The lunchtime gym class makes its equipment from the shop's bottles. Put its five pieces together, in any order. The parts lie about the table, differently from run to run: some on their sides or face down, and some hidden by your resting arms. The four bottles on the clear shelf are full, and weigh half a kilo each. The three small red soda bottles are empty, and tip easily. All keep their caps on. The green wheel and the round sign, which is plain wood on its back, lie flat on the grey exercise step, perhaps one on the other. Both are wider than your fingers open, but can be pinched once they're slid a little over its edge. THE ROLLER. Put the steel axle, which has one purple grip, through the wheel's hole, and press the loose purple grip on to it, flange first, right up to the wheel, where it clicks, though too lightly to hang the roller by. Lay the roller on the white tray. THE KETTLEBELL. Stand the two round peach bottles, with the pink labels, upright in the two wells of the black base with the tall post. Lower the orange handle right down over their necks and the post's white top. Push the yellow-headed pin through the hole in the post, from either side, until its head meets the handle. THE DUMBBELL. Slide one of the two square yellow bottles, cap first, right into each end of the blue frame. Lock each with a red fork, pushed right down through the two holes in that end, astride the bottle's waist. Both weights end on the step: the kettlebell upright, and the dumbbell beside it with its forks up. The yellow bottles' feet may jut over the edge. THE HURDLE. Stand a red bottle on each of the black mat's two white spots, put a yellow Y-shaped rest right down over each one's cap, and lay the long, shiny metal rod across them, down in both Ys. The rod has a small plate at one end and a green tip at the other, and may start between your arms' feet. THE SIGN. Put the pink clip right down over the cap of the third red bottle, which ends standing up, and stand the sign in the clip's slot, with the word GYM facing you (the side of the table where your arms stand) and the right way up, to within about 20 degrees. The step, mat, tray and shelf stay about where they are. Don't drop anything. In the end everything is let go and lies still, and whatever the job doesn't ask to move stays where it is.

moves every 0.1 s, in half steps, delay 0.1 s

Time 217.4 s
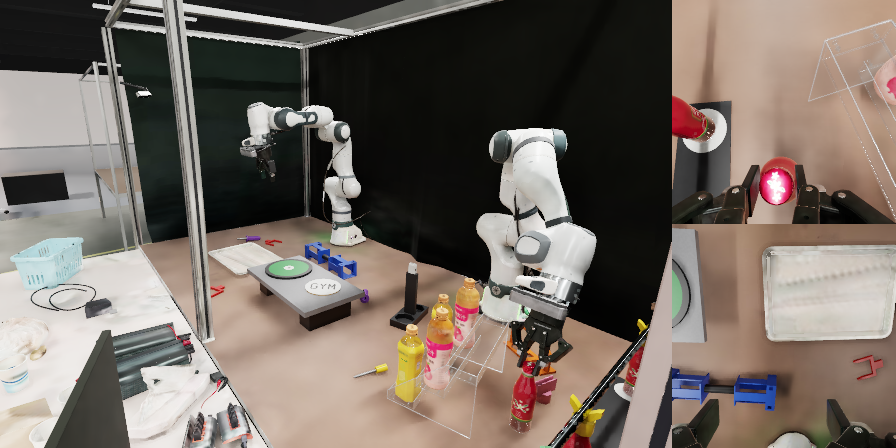C516 R424578703510599512439497579088e501523779 L619646441466591476442500582039e657524553

L500500502500500498507
hold
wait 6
L504494504
L508486506
L515470509
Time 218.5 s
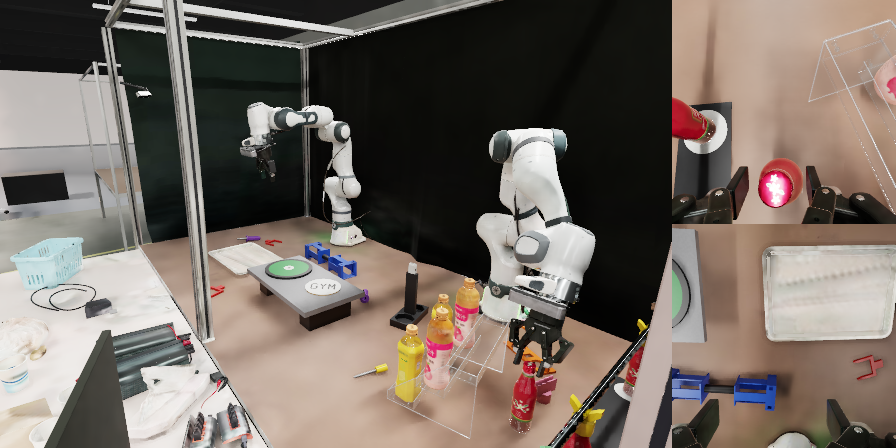C516 R424578703510599512439497579088e501523779 L619646441467591476443501582052e657524554

L519456513
L525428521
L532406530502496506500
L549414553506500504500
L567432576508502502500
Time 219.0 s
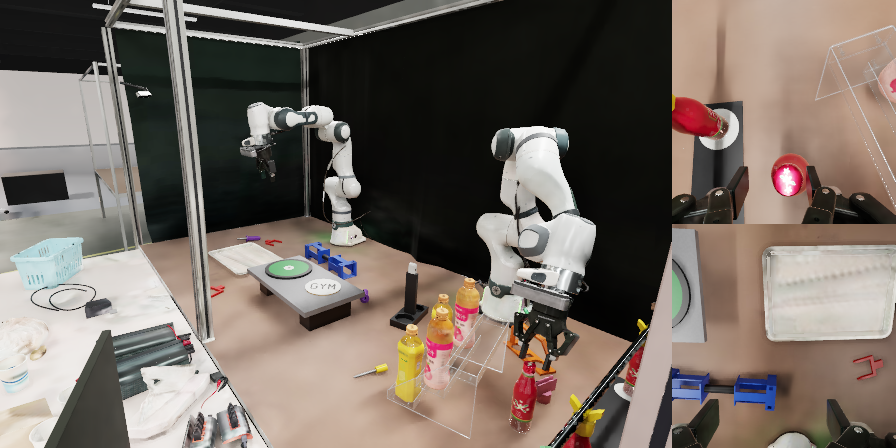C516 R424578703510599512439497579088e501523779 L621639440470592475443504582052e661523557

L561456574508502502500
L561492578512504495492
L557522577515508487492
L550532567515508485492
L548540561517512479495
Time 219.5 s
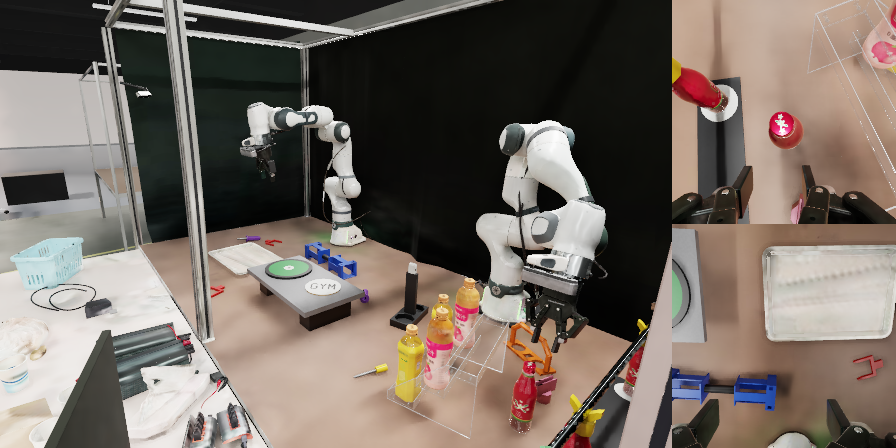C516 R424578703510599512439497579088e501523779 L632636449474594480446504584044e670521566

L550544559519514475500
L554552559522516471494
L553556555522514471500
L545550541519510475500
L540550532515506479500
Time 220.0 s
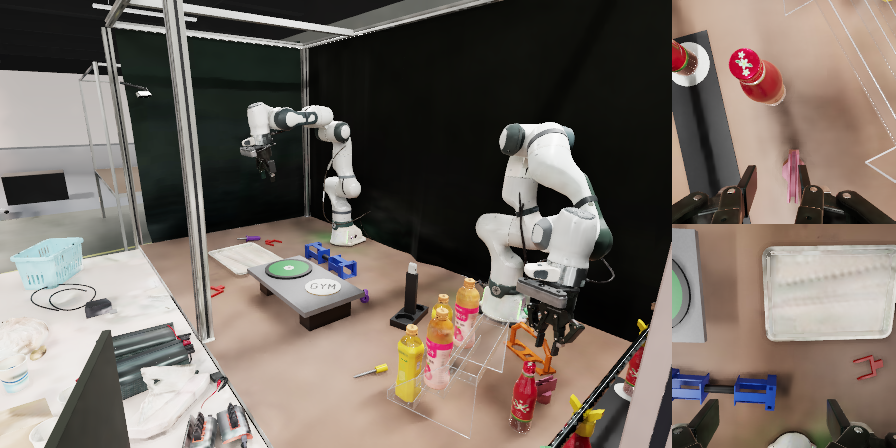C516 R424578703510599512439497579088e501523779 L640645459488599491457503590038e670521565

L536546528513504483500
L534544526511502487500
L531538522511500489500
L527528516507500492500
L525522513506500494500
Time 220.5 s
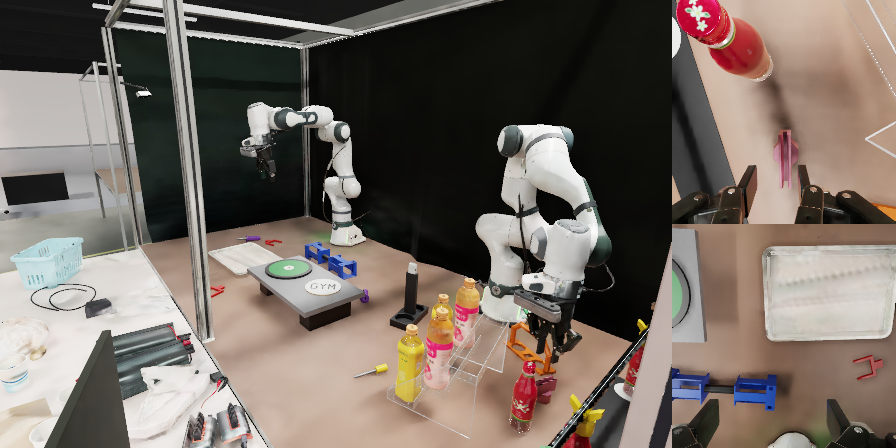C516 R424578703510599512439497579088e501523779 L644653463496600497460501592038e667522562

L521520511506500494500
L521520509504500496500
L518522507
L518524507
L518522505
